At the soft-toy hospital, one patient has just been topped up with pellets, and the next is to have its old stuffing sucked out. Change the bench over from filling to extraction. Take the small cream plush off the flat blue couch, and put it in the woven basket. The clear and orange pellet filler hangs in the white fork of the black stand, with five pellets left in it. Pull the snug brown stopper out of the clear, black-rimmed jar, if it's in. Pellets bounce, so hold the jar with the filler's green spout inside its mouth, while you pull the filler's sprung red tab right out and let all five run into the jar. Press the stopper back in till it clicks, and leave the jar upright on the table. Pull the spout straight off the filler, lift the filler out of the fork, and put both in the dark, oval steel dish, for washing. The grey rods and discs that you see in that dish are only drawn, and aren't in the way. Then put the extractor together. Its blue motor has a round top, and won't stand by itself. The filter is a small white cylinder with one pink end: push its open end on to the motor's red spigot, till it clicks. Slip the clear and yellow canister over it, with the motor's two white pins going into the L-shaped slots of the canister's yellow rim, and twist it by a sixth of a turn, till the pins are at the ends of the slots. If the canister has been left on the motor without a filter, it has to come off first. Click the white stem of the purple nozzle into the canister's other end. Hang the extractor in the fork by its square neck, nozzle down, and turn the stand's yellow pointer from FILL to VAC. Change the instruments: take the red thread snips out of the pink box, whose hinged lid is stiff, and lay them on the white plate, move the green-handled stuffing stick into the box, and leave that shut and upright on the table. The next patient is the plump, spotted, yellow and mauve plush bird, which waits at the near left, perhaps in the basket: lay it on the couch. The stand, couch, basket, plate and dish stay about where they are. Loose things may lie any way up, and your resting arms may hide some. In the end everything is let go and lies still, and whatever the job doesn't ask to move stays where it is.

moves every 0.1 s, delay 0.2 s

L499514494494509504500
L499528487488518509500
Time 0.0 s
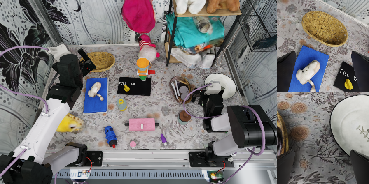C560 R587704366513526596599496487090 L431646373472528592589472536090

L498544480481528514500
L499551474477535517500
L504553473476541518500
L508555472474544518500
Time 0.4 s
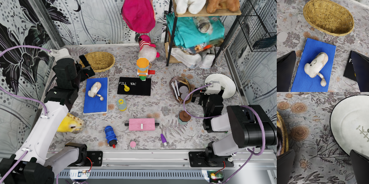C560 R587704366513526596599496487090 L429657369484540590596484524090

L510556473475544517500
L510557476476543516500
L511554489483533511500
L512549501490522507500
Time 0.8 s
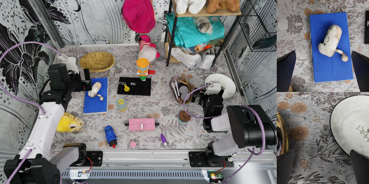C560 R587704366513526596599496487090 L428670363505559581600500494090

L510530505496513503500
L507511508501508502500
L506495509505506501500
L506491509506505500500
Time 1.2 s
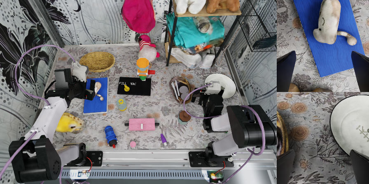C560 R587704366513526596599496487090 L429687360515572567597504475090

L506493507505504500500
L506494505504504499500
L505494504503504499500
L505495503503504499500
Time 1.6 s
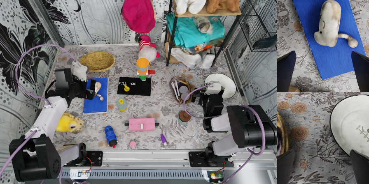C560 R587704366513526596599496487090 L429686361515571569596505474090

L505495503503503500500
L505495503502503500500
L504495503502503500500
L504495503502503500500
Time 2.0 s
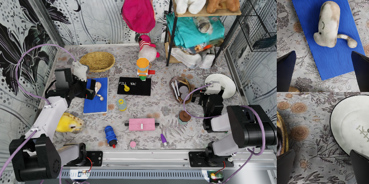C560 R587704366513526596599496487090 L430686361516570569596505473090

L504495503502503500500
L504495503502503500500
L504495503503503500500
L504495503502503499500
L504496503502502499500
L503495503
L503496503
L503496503
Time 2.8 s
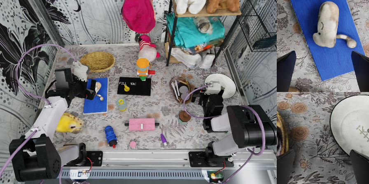C560 R587704366513526596599496487090 L430686362517570569596505472090

L502496503
L507506513498503500500
L511516523495505501500
L511517525494506501500
L508514528498504501500
L505505528504502501500
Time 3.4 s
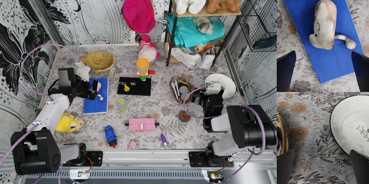C560 R587704366513526596599496487090 L432692363519575564595503469090

L504501528507501501500
L504502526506501501500
L503502523506500501500
L501502521505499501500
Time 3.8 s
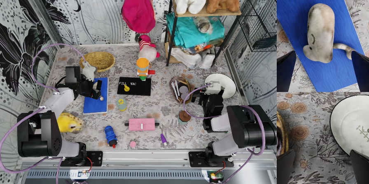C560 R587704366513526596599496487090 L434699367521578560594502466090

L501501518505499500500
L500501516504499500500
L500501514504499500500
L501502513503499500500
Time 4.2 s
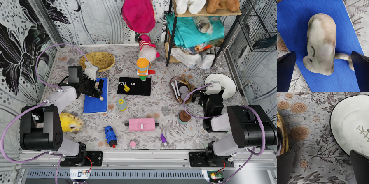C560 R587704366513526596599496487090 L435702371521576561593503465090

L501503512503499500500
L502503511
L501501509
L500500507
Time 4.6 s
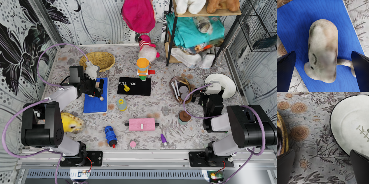C560 R587704366513526596599496487090 L435703373521576562593503464090

L500499505
L500498504
L500499503
L499500503
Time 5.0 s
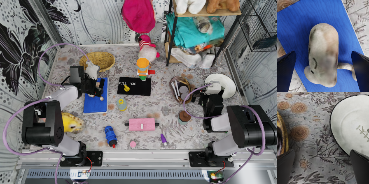C560 R587704366513526596599496487090 L435704374521575563593503464090

L499499503
L499499503
L499500503
L499500503
L499500503
L499500503
L500500503
L500500502
L500499502
L500499502500498500460
L500499501500499500460
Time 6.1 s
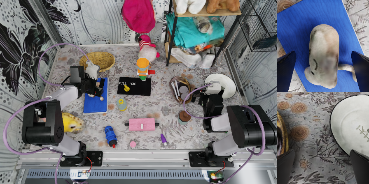C560 R587704366513526596599496487090 L435704375521575563593504465090

L500499501500499500460
L500499501500499500460
L499499502500499500460
L500499501500499500463
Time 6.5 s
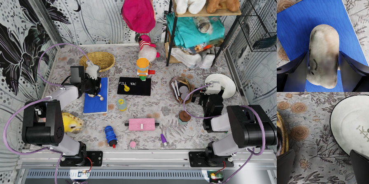C560 R587704366513526596599496487090 L435704375521575563594504465038

L500499501500499500464
L500499501500499500464
hold
hold
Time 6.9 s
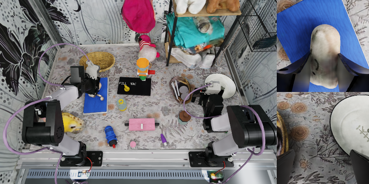C560 R587704366513526596599496487090 L435704375521575563594504465037

hold
hold
hold
hold
hold
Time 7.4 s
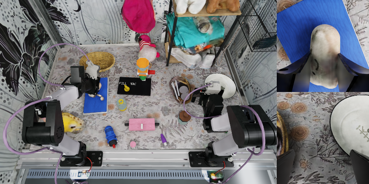C560 R587704366513526596599496487090 L435704375520575563594504466037

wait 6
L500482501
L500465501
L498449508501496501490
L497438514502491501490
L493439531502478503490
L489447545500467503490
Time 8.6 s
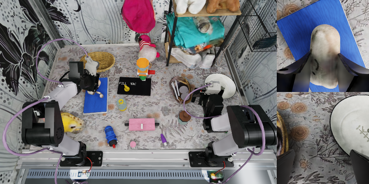C560 R587704366513526596599496487090 L435693379518574564595504468037

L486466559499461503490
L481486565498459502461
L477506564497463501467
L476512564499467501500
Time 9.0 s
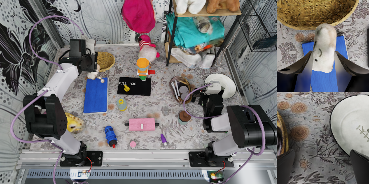C560 R587704366513526596599496487090 L435676400498570571600507496000

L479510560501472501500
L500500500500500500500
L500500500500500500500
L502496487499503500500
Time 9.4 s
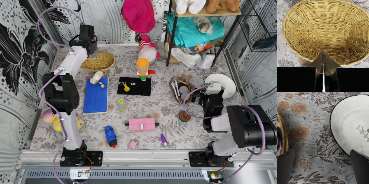C560 R587704366513526596599496487090 L431681419482571568598507519000

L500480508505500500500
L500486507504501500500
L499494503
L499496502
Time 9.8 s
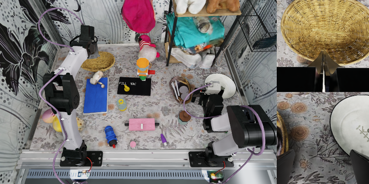C560 R587704366513526596599496487090 L432681417483572567598507518000

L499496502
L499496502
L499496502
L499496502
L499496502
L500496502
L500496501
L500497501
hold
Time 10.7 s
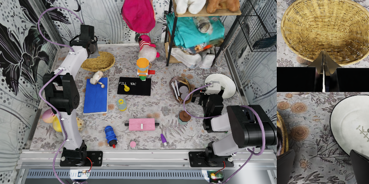C560 R587704366513526596599496487090 L432681417483571568598507518000

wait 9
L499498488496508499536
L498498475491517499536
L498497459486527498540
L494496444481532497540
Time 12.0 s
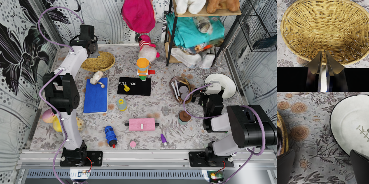C560 R587704366513526596599496487090 L433681417488572568599507511034

L493496434478536497540
L496501429475539496537
L501511430474539496516
L505514435475538496509
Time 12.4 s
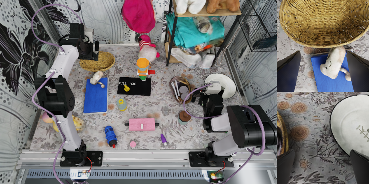C560 R587704366513526596599496487090 L430677407504580560599505486078

L508520455482527496500
L510527472488518496500
L509526483492509496500
L506525485492505497500
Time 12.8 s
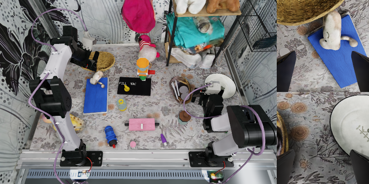C560 R587704366513526596599496487090 L430680394522589541589499454090

L505522485492503497500
L504518487493502497500
L504518487492501497500
L504519486492501497500
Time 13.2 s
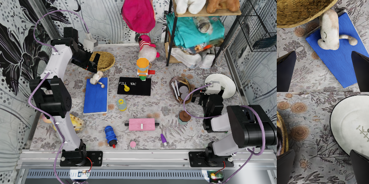C560 R587704366513526596599496487090 L431681394523589540587499451090

L504519486492501497500
L504519486492501497500
L504518486492501497500
L504518486492501497500
L503517487492500497500
L503516488493500498500
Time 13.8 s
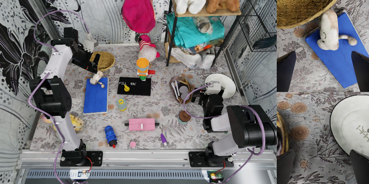C560 R587704366513526596599496487090 L431682393524589539587498451090

L503515488493500498500
L502515488493500498500
L502515488493500498500
L502515488493500498500
L502515488493500498500
L502515488493500498500
L502515488493500498500
L502513490494500498500
L501509492495500499500
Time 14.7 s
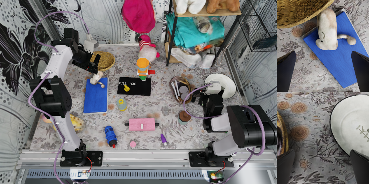C560 R587704366513526596599496487090 L431683393525589538587497450090

L501504495
L500501497
L500500497
L500500498
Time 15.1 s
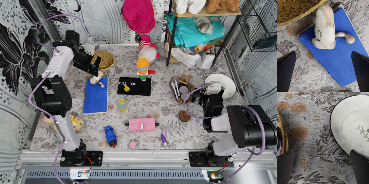C560 R587704366513526596599496487090 L432686391526590534587494451090

L500499498
L500499498
L500499498
hold
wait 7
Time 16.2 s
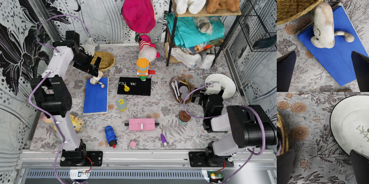C560 R587704366513526596599496487090 L432686390526591533587493451090

hold
L500499502
L503513504503492502482
L506527507505484503482
L506526507505485504487
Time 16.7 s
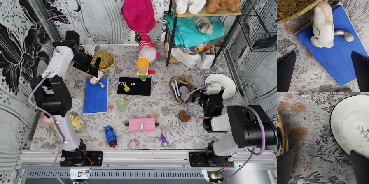C560 R587704366513526596599496487090 L432686390526591533587493451088

L505520512507488504500
L503506522511492504500
L500506522511493503500
L499511516507495503500
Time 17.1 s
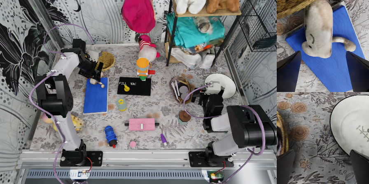C560 R587704366513526596599496487090 L434698390521592534592494460072

L500513513505496503500
L501514512504497503500
L501515509502497503500
L501515506501498503500
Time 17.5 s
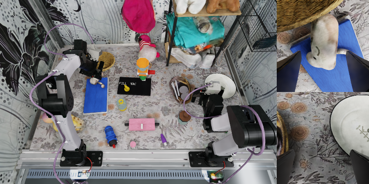C560 R587704366513526596599496487090 L434700393520590539593496463072

L500513506502498502500
L500512506502498502500
L500512505502498502500
L500512505502498502500
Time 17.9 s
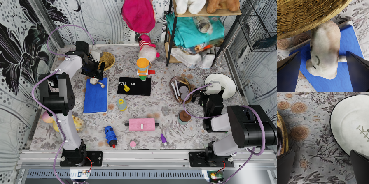C560 R587704366513526596599496487090 L434704394520590539593496463072

L500510504501498502500
L500507503501498502500
L500504503501498502500
L500502503502498502500
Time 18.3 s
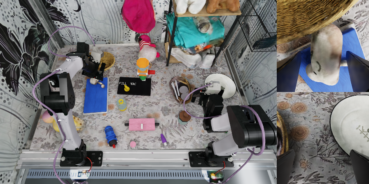C560 R587704366513526596599496487090 L434706395520590539593496463072

L500502503502498502500
L500502503502498502500
L500502502502498502500
L500502502501498503500
L500502501501498502500
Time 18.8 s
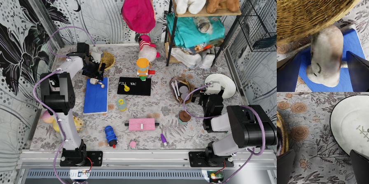C560 R587704366513526596599496487090 L434706395519590540593496463072

hold
hold
L499500502
hold
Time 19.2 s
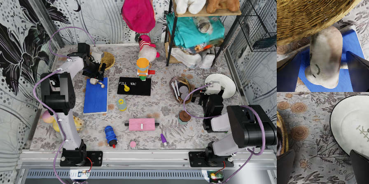C560 R587704366513526596599496487090 L435707395519590540593497464072

L499500501501499502460
L500500501501500502460
L500500501501500501460
L500501500501500501463
L500500500501500501464
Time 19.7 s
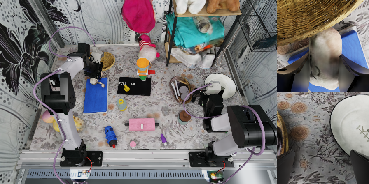C560 R587704366513526596599496487090 L434707396518590540593497464038

L500500500501500501464
L500500500500500501464
hold
hold
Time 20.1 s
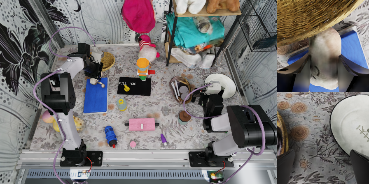C560 R587704366513526596599496487090 L434707396518590540593497464036

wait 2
L500487495
L500476490
L500458492501499501490
L499440494502498501490
L496432517509487502490
L492429541517476503490
